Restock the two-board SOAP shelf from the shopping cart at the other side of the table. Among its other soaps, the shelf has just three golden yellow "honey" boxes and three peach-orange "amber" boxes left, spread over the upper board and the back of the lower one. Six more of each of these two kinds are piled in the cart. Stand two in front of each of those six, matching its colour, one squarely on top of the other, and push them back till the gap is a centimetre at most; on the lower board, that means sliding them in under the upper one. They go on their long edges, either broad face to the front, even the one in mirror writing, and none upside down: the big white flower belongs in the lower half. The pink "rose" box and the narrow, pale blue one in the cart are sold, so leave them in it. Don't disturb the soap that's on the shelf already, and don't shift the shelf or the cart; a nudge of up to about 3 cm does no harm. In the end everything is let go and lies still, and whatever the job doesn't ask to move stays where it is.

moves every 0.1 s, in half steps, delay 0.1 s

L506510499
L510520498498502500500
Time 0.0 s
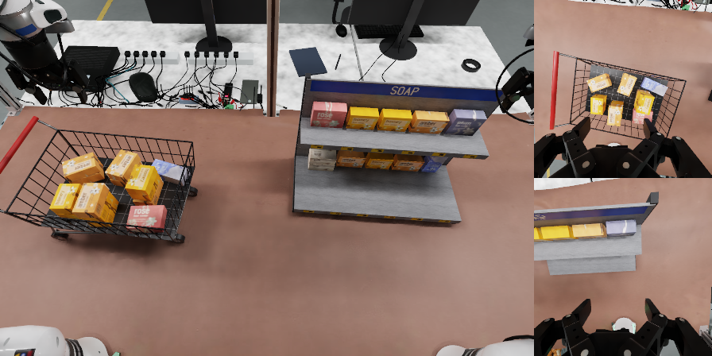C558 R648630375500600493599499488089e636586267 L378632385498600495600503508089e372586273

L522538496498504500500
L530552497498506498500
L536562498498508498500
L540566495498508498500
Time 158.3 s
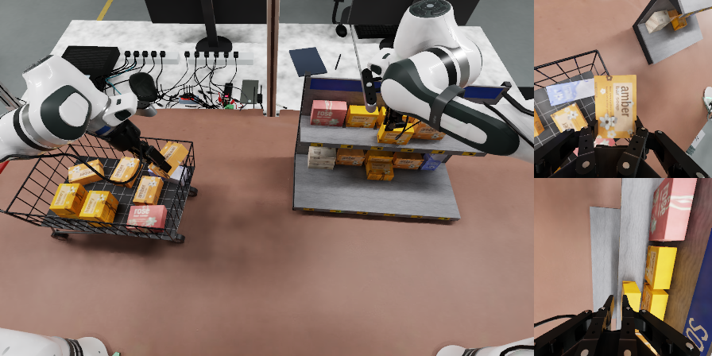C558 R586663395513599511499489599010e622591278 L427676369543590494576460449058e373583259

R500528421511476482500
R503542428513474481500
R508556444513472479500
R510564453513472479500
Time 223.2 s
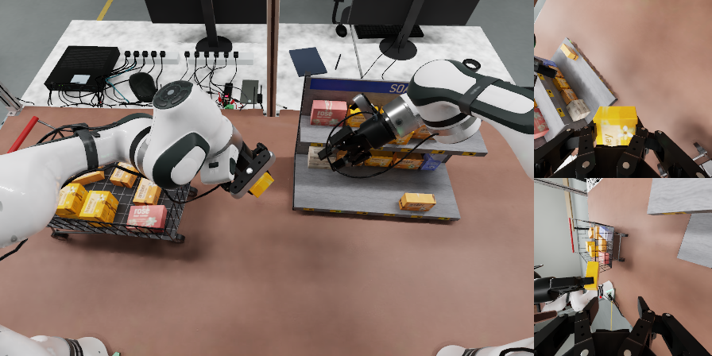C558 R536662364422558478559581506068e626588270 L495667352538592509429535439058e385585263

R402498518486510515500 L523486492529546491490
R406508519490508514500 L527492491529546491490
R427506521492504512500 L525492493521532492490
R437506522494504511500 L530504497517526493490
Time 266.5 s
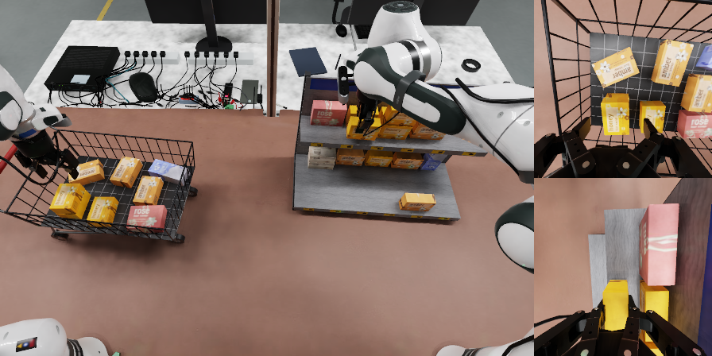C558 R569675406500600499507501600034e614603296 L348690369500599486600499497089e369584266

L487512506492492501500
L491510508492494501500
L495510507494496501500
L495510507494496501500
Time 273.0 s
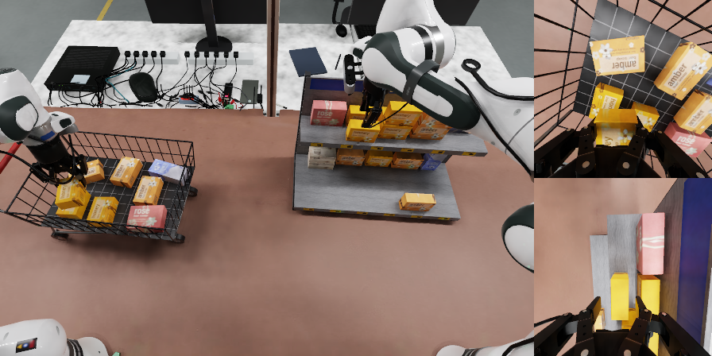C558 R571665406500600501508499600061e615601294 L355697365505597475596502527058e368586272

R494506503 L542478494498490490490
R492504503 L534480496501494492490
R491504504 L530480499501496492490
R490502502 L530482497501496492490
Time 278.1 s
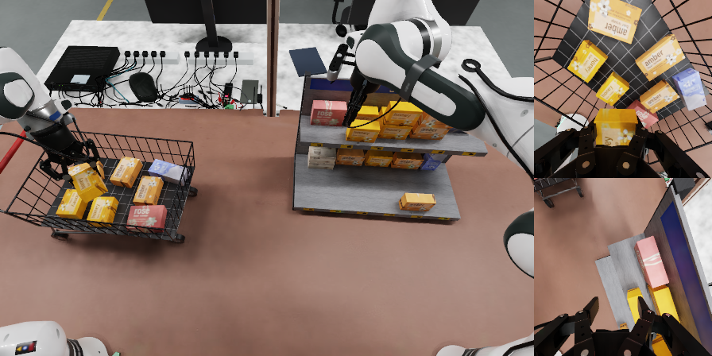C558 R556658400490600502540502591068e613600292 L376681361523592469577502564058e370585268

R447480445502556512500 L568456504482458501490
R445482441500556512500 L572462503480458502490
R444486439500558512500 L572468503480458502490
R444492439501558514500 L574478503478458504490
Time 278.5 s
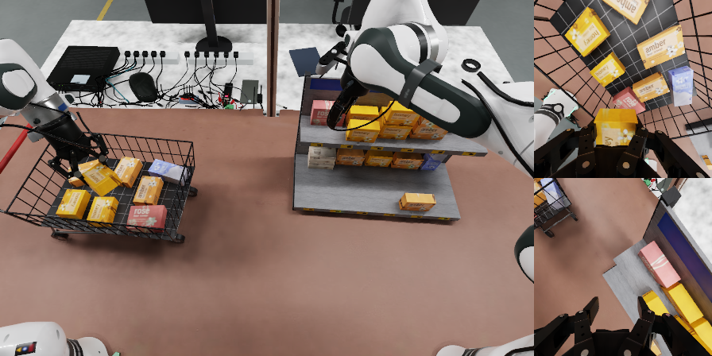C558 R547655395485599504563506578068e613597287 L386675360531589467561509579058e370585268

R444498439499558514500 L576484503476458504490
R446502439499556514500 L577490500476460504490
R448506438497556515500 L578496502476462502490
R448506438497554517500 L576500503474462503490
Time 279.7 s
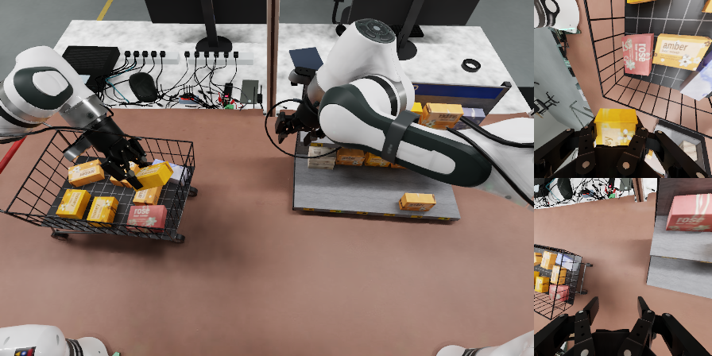C558 R515656376470594514595529508068e613591274 L422669354551576459508543590058e373585268

R452506440491552520500 L584526513472464505490
R450506440489552520500 L584524513470464505490
R453506441489552520500 L583524511469466506490
R453506441490550522500 L583524511468466504490
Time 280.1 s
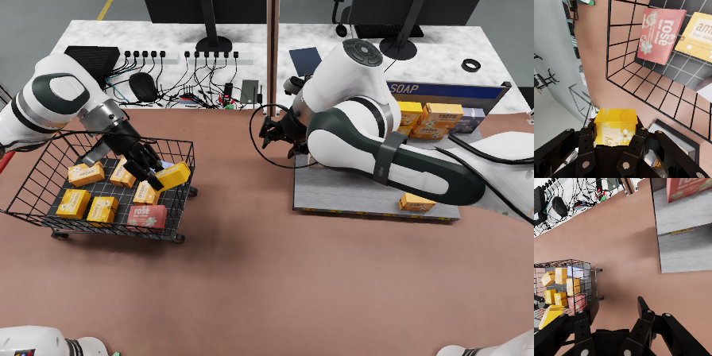C558 R504657369465592517591538481068e612591271 L434670352557571458492556583058e374585269

R453506443490550522500 L584524513466468504490
R455506443489550520500 L584524513466468504490
R457506443489548520500 L584524513465468506490
R467504451493542518500 L586524513465468506490
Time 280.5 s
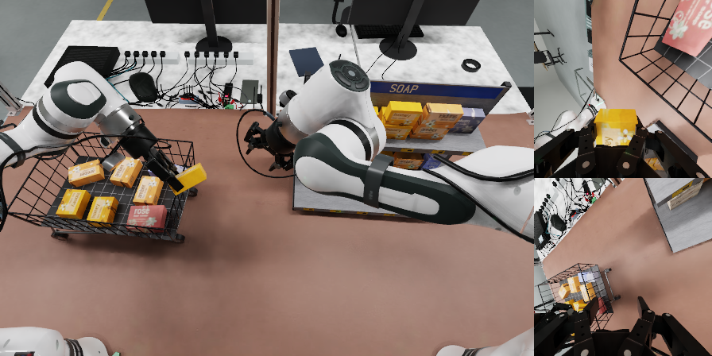C558 R494658363459589520578545457068e611590270 L446670350562565456479568570058e375586272

R474504458494538513500 L586524513465468506490
R488502468497530509500 L588522513464468504490
R498502476501522506500 L585522511466470504490
R507500484505514503500 L561522513474478505490
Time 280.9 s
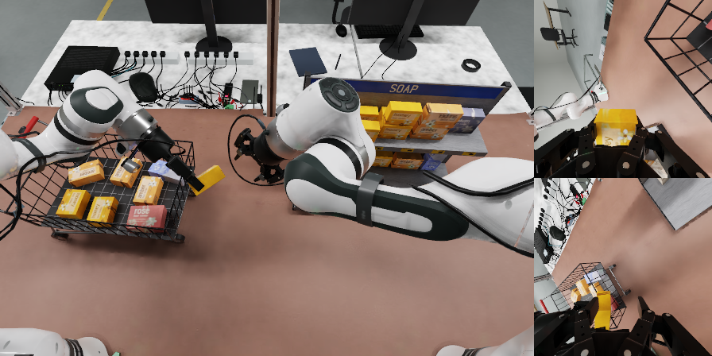C558 R487659357456587521566547441068e609590269 L458670349567558455468578553058e377586275

R514502489506510499500 L555524514476480504490
R517502493508506499500 L550522517478480504490
R517500493508504499500 L550520517480480504490
R517500491508504499500 L542520517484484503490
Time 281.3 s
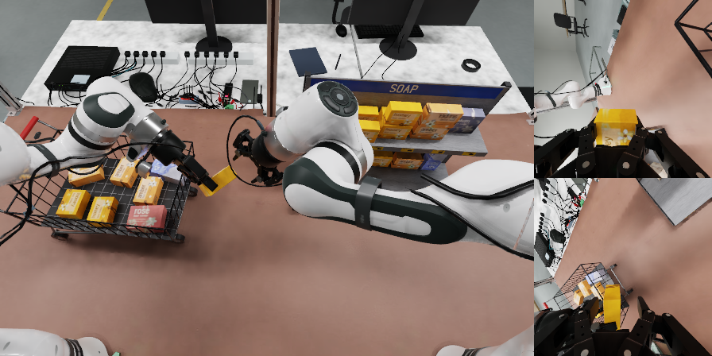C558 R486659357455587522563548438068e609590268 L466670348570554454462583540058e378587276

R519500491508504497500 L537520516486486502490
R519502491508504497500 L535520516488486502490
R519502491508504497500 L533522516488488502490
R517500491508504497500 L533522516488488502490
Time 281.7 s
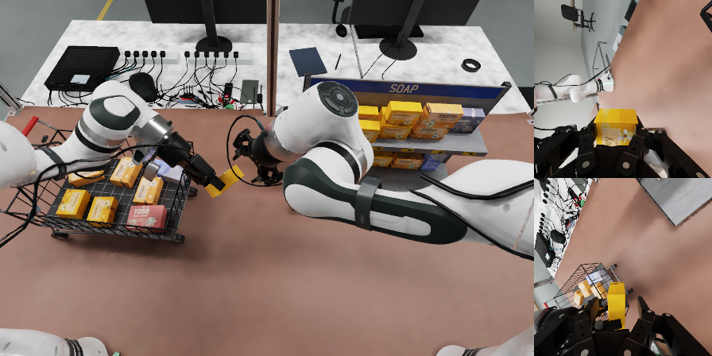C558 R486659357455587522563548438068e609590268 L470670348573552455459585533058e378587277

R517500491508504499500 L530522517490490502490
R516500489508504499500 L530522517490490502490
R516500489508502499500 L530522517490490502490
R518502489508502497500 L526520518492490501490
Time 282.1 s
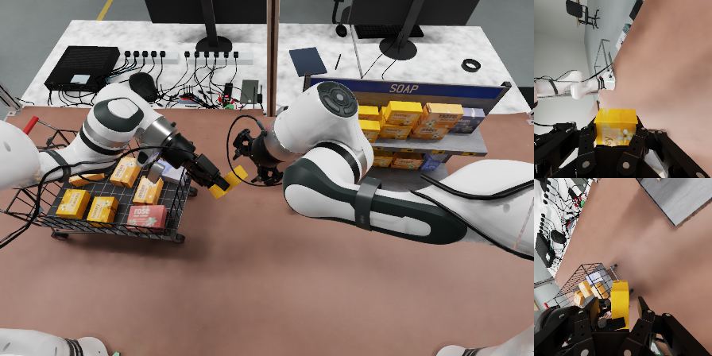C558 R486659357455587522563548438068e609590268 L473670347574551455458586528058e379587277

R518502489508502497500 L521520516494492501490
R518502489508502497500 L515520518496494501490
R518502489508502497500 L513520518496494501490
R518502489508502497500 L513520518496494501490
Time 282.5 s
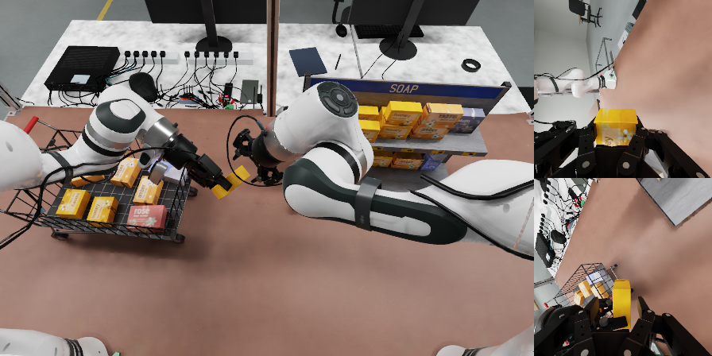C558 R486659357456587522563548439068e609590268 L474671347574550455457587526058e379587277

R516500489506504499500 L513520518496494501490
R515500491 L513520518
R513500494 L513520518
R510500500 L511518516
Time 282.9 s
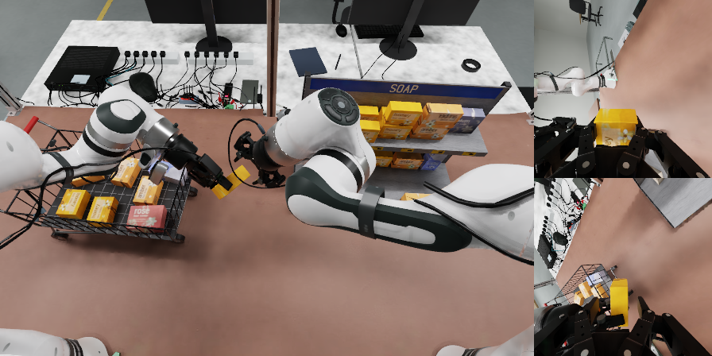C558 R487659355456586525562549439068e610590267 L474671348575550456457587525058e379588278

R509502503 L508512511
R507502503 L506504509
R505502503 L503496508
R505502503 L503494508
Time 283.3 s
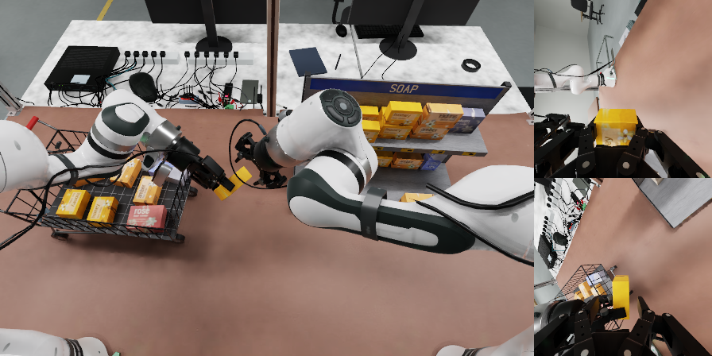C558 R487659355456586525562549439068e611589266 L475674349575549456456587523058e379588280

R505502503 L503492508
R505502503 L503492508
R505502503 L503492508
R505500503 L503492508
R505500503 L503494508
L501496506
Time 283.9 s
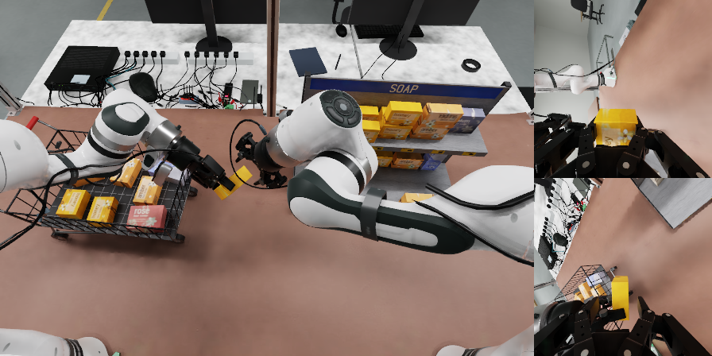C558 R488659355457586526562549439068e611589266 L475673349575549457456587523058e379588280

hold
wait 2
R496510503
R491518506
R482534511498500500500
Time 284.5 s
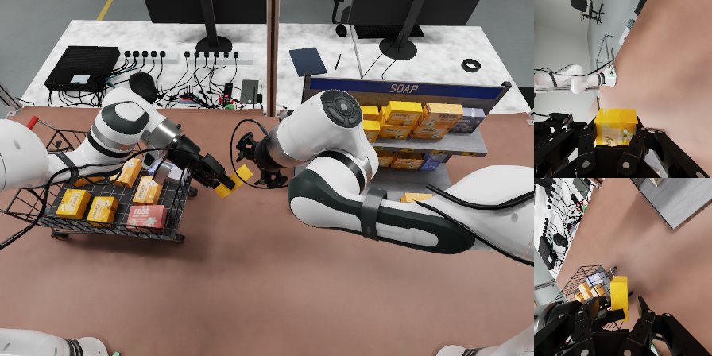C558 R488659356457586526562549439068e611589266 L476673349575549457457587524058e379588280

R475548517
R467556522
R460562526
R460558526
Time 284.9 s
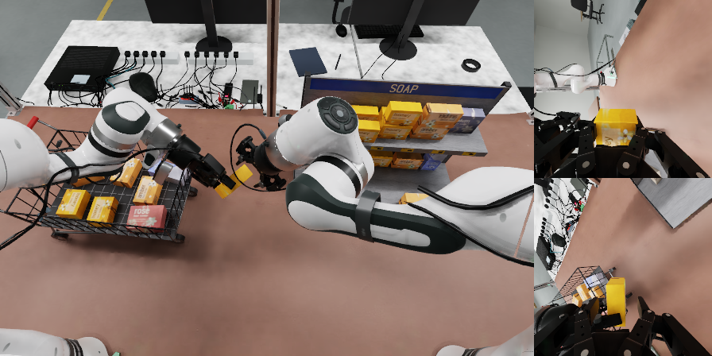C558 R487664356457587526562549439068e610590267 L476673350576549457457587523058e379588280

R460552526
R463538523
R465528523
R469518520498500500460
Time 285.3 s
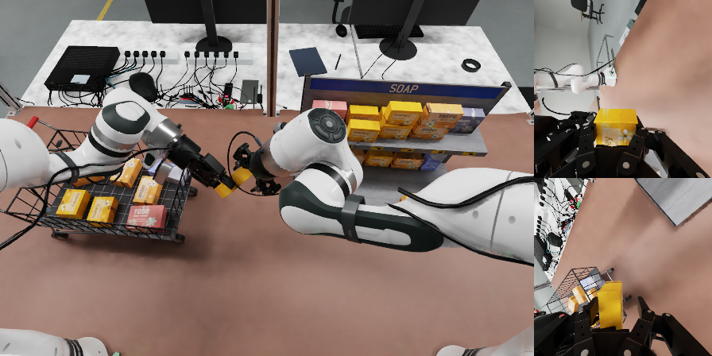C558 R485671357457587525562549439068e607592270 L476673350576549457457587523058e379589280

R471514519498500500460
R475508519498500500460
R480512514498500498460
R483518509498500498466 L494496503
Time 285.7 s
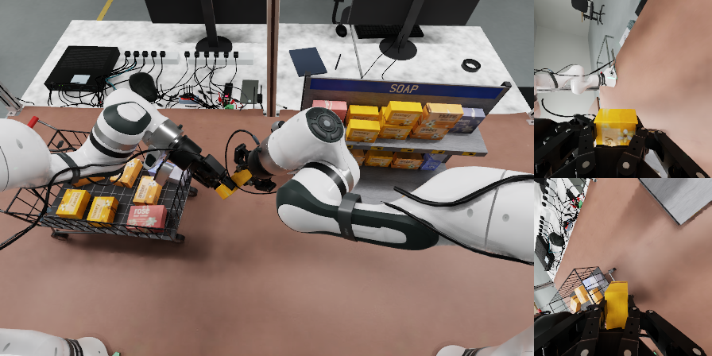C558 R483671359456586526561550439034e606593271 L476674349575549456457587523058e379589281

R483518509498500498466 L494496503
R483518509498500498466 L494496503
R483518509 L494496501
R483518509 L492496503502500502532
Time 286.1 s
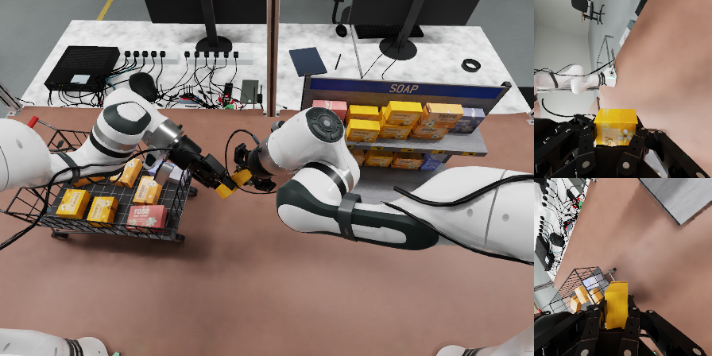C558 R483671359456586526561550439034e605593271 L476673349575549456457587523058e379589281

R485518507 L492494503502500502532
R487518506 L496494501502502502532
R492514503 L499494496502502502521
R495502505 L500498490500502502508
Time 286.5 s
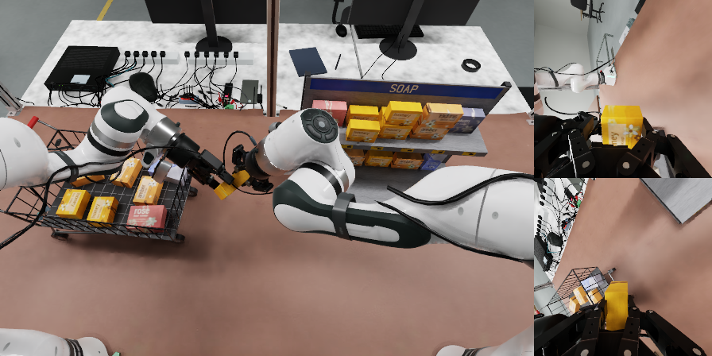C558 R481673359457586525561549438034e604594272 L475673351576549457457587523085e379589281

R497492505 L500500488
R508496499 L492494491
R519502494 L483488497
R540502499498504498490 L465478506
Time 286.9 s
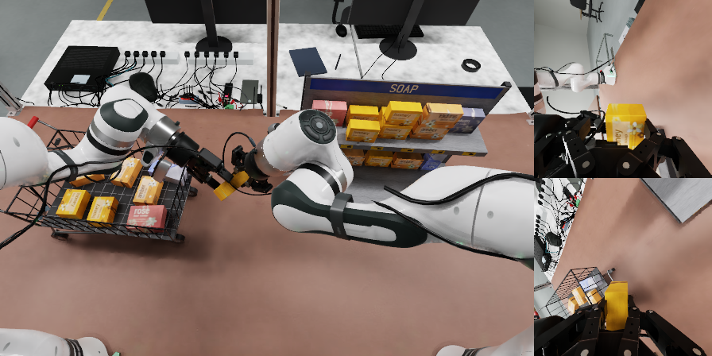C558 R481674359457587525562549438034e603594273 L475673352576550458456587524089e379589281

R559502501493508497490 L451468511500506502500
R577494510491512496490 L443470512508512501500
R586474517489514496490 L441482511516518501500
R591458520487516496490 L446500504526526499500
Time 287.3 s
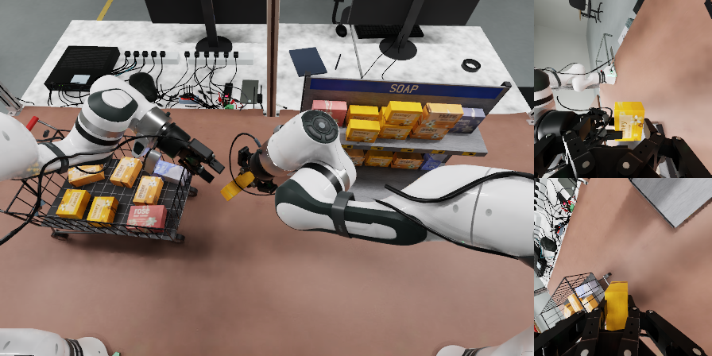C558 R486678362460588525561546435034e604594273 L468668357576550458457586526089e377589281

R591450518487518498490 L451514499534534498500
R588450517487518498490 L455522498540538495500
R584452515486518499490 L455524498542540494500
R582456514486518499490 L455526500542542494500
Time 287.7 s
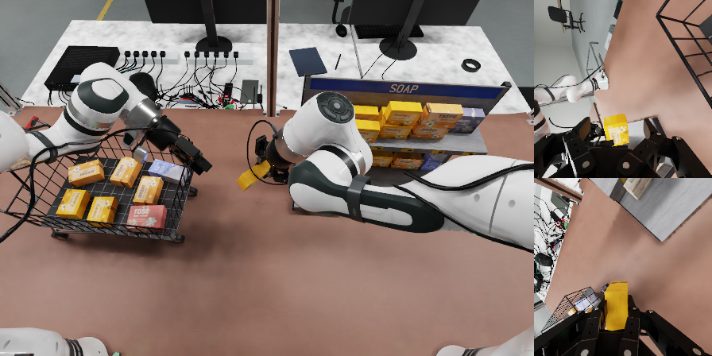C558 R498674368466591524556540427034e608592272 L461668360570557458462580546089e376589281

R578456516486518501490 L454526502542542494500
R577454519486518501490 L454526502542542494500
R573454519484516501490 L454526502540544495500
R571452520484516501490 L454528502540544495500
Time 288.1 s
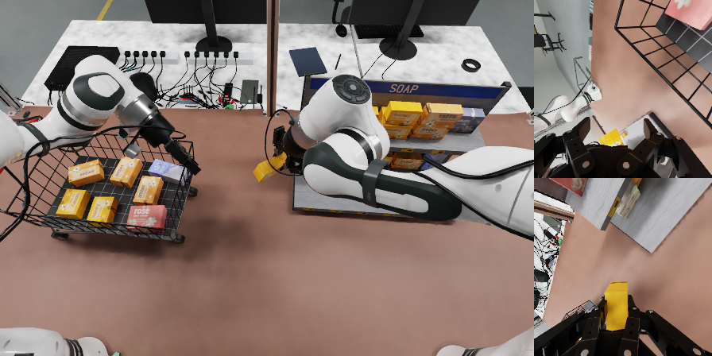C558 R510672372472593522550534420034e611591272 L454671362564565459474568568089e376589282

R568452518484516503490 L456526504540546495500
R566452518484518503490 L456526504538546495500
R564452517484518503490 L456528506538546495500
R564452515484516503490 L455528508536548496500
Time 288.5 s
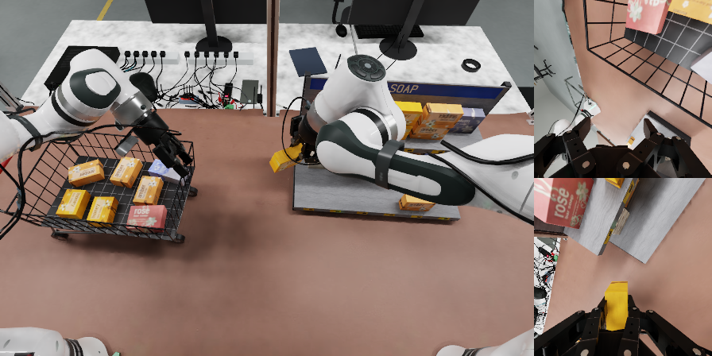C558 R521669378477595519543527414034e613590272 L447673364558572461491553584089e375589282

R562450515486516502490 L455528508536548498500
R562450517486516502490 L455528510534550498500
R562452517486518502490 L457530512534550498500
R560454520488518502490 L459530511534552498500
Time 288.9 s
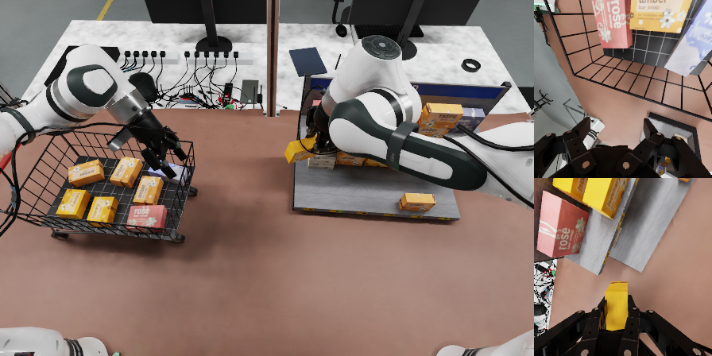C558 R532666383482597516535521409034e615590273 L440676367550578463510537592089e375589282

R561454522488518502490 L460532513532552496500
R559456522488516502490 L460534513530552497500
R560458526490516500490 L460536515530554499500
R560460528490516500490 L460538515528554499500
